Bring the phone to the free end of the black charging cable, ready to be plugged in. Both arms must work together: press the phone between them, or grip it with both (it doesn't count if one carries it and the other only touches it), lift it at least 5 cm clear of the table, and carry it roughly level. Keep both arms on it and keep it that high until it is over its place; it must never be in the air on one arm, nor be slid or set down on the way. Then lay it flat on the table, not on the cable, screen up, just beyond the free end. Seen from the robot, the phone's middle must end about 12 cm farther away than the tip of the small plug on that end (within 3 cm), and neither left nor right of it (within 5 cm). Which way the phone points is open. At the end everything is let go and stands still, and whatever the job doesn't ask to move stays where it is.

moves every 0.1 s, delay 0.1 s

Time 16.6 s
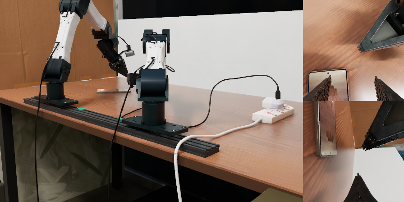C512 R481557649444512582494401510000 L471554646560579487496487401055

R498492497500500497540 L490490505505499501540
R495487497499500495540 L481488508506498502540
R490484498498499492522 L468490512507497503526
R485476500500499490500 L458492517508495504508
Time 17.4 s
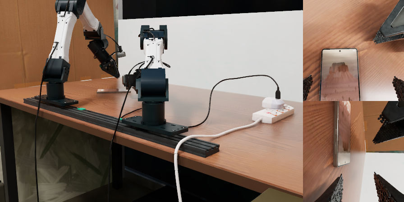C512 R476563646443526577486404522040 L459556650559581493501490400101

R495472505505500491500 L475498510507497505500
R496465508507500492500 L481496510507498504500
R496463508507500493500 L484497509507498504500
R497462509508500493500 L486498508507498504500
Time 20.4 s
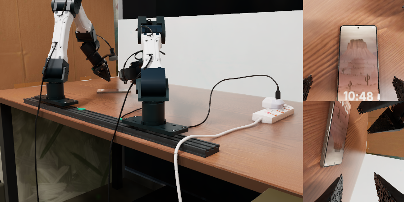C512 R474556647446535577471407522040 L449559656554584505506502400101

R500507499 L510534493492499501500
R501506499 L505536493492499501500
R500504499 L504533493493499501500
R500502499 L504527493494499501500
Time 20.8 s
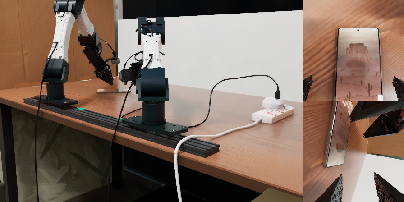C512 R474557647446535577471407523040 L452565656555584505506502400101

L504525493494499501500
L503525494494499501500
L503527494494499501500
L502528493493499501500
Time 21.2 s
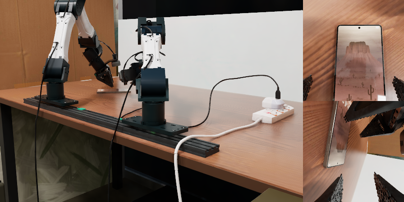C512 R474557647446535577471407523040 L452567657555584505507502400101

L502526493494500501500
L502523493494500501500
L502520493494500501500
L502518494495500501500
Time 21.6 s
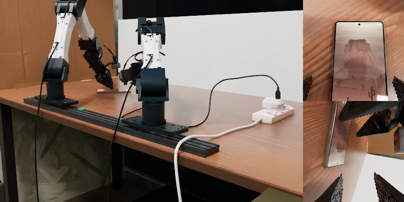C512 R474557647446535577471407523040 L452569656555584504507501400101

L502518494495500501500
L502518494495500501500
L502515495496500501500
L502508497
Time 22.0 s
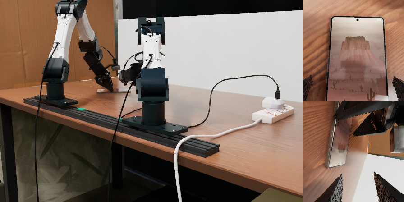C512 R474558646446536576471407523040 L451572655554584502507498400101

L502503498
L502501499
hold
hold
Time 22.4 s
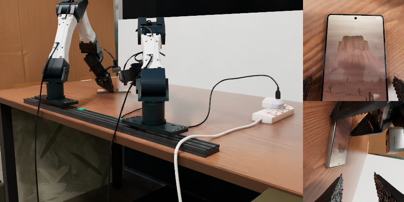C512 R474558646446536576471407523040 L452573655554584501507497400101

hold
hold
L500500499500500500493
L501499498500500500493
L501499498499500500460
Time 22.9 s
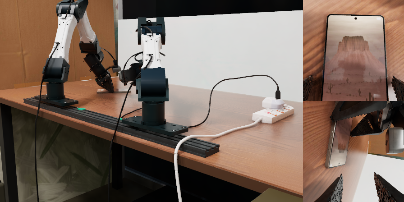C512 R474558646446536576472407523040 L452573655554584501507497400096

L501499498499500500460
L500499498499500500478
L500499498499500500478
L500499498499500500478
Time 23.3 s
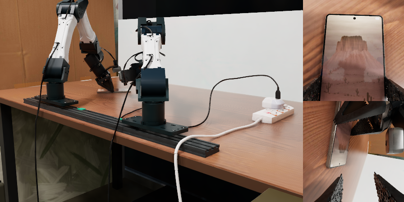C512 R474558646446536576472407523040 L452573655554584501507497400077

L498492504498499495490
L497486512497499491490
L498484511495499486490
L499484509493500482490
L500485504493501482490
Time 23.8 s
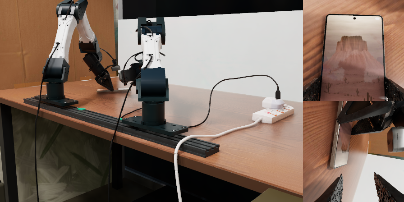C512 R474558646446536576472407523040 L452571655560580495508488401077

L502487501493501482490
L503491501496501486490
L504493502498501489490
L504495502499501492490
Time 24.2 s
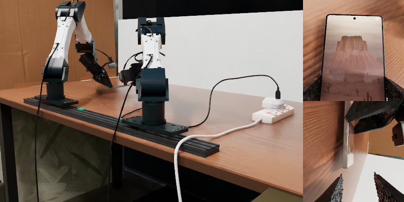C512 R474558646446536576472407523040 L451569655567574490506481402077

L504496502499500493490
L503497503499500494490
L503497502499500494490
L502498502500500495490
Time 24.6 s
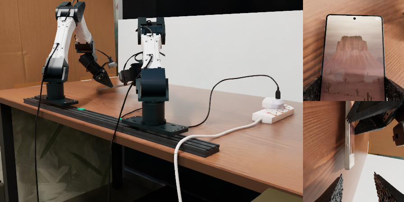C512 R474558646446536576472407523040 L452568655569572490506480402077

L502498502500500496490
L501499502
hold
hold
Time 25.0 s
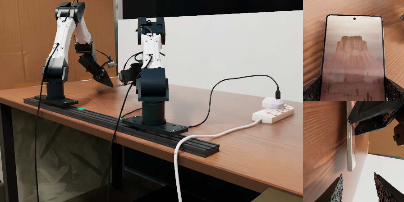C512 R474558646446536576472407523040 L452568655571570489505480402077

hold
hold
R498514503499500501500
R495527506497499501500
